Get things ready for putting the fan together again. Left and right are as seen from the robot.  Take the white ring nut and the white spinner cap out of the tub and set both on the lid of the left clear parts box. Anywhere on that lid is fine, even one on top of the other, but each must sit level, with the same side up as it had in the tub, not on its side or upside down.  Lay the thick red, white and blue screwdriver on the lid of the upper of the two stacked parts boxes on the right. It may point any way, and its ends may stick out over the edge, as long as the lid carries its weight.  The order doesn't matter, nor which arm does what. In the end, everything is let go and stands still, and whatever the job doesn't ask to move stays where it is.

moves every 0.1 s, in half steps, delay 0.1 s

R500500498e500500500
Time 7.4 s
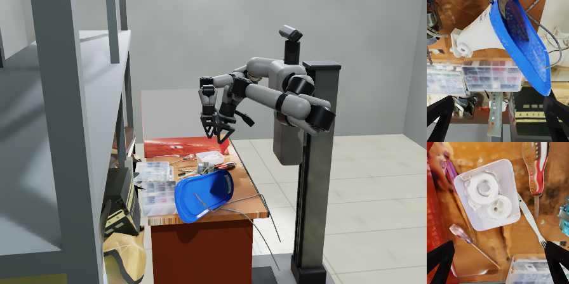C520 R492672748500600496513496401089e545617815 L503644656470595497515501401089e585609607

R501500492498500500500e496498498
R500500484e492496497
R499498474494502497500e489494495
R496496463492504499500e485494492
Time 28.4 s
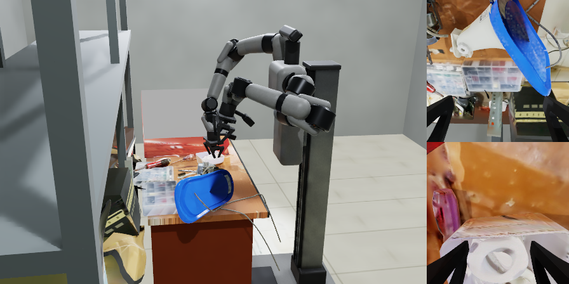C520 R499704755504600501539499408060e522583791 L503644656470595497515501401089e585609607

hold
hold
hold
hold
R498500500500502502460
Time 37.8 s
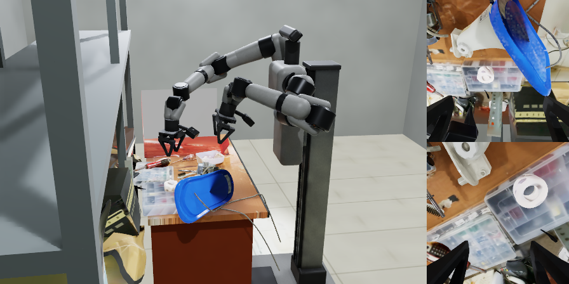C520 R458667675498600498461498408060e505593752 L503644656470595497515501401089e585609607

R498502504502498504500e500498502
R492512517503494510500e503492510
R484522536504486521500e505482523
R476528556505478529500e508474533
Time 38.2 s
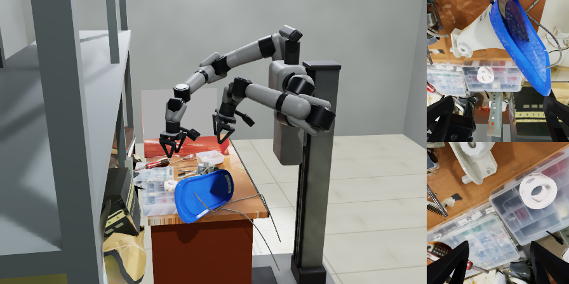C520 R458672681490600502467499405060e506591756 L503644656470595497515501401089e585609607

R475530576508470533500e513466542
R485536593509464531500e517460548
R502540609507460525500e522456555
R518542623508458517500e528452557
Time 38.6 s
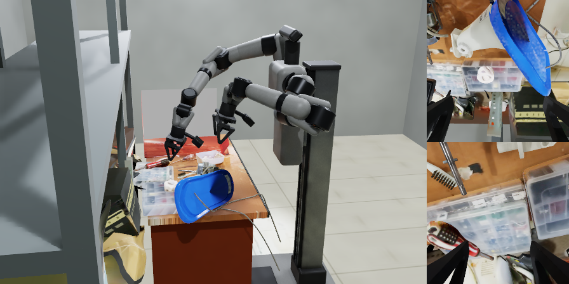C520 R457681698473596503490501401060e508585763 L503644656470595497515501401089e585609607

R539540633507458507500e533450560
R563536636504462498500e538450559
R579530634501466492500e542452557
R591522623500472486500e543456551
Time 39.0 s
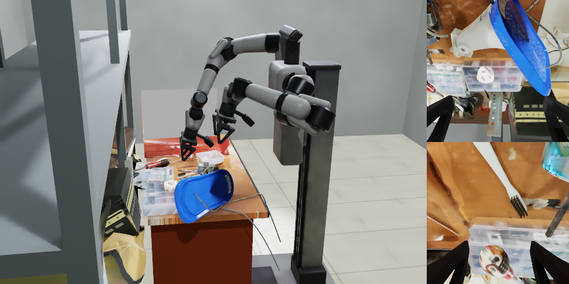C520 R473692730474597500520505402060e516576775 L503644656470595497515501401089e585609607

R593512605498478484500e541462543
R587506584496482483500e536468534
R570502558494488485500e529478525
R541498531495492491500e518486516
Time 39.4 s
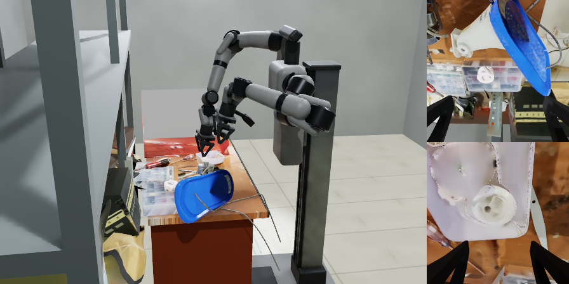C520 R488694747485599497530502405060e522571782 L503644656470595497515501401089e585609607

R513494506496496498500e507494505
R503494492
R501496492
R503498492
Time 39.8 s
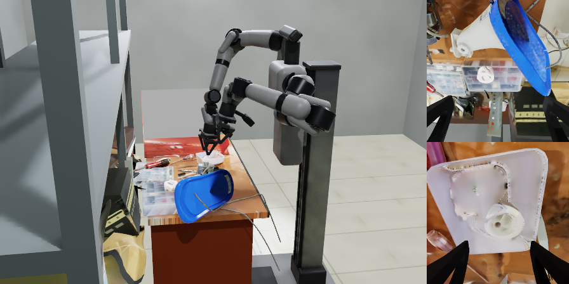C520 R490694748486599497531501405060e523569783 L503644656470595497515501401089e585609607

R501498492
R501498492
R501498494
R500498496
hold
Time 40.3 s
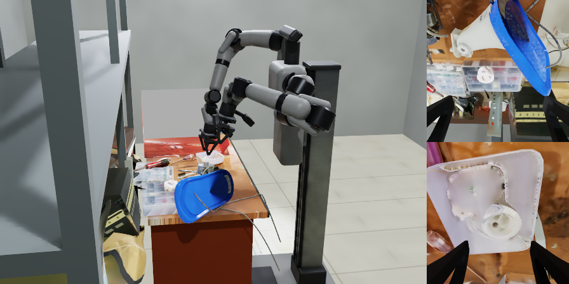C520 R490694747486599496531500405060e523569783 L503644656470595497515501401089e585609607

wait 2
R500504500
R500506502
R499510506
R499510508500498498500e505524531
R499512508e506528537
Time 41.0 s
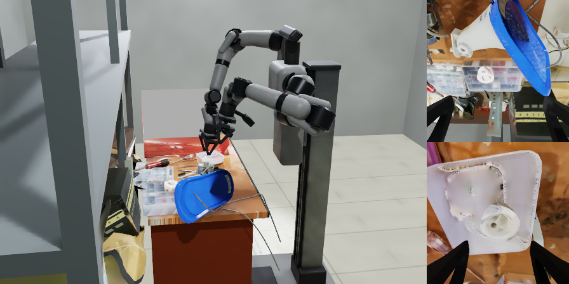C520 R490694747487599494534499406060e523570784 L503644656470595497515501401089e585609607

R496512516
R506516517502500498500
R503512510
R499510510e506518521
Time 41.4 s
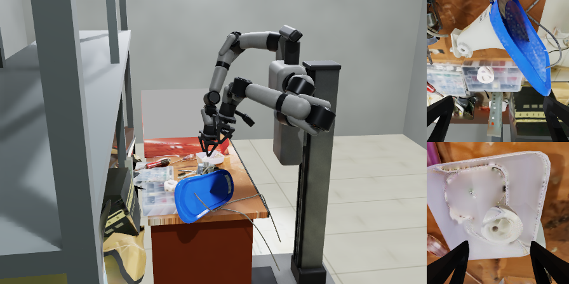C520 R490696748487599494534499406060e524574788 L503644656470595497515501401089e585609607

R497508510e507518523
R499510510
R504512504
R500512502
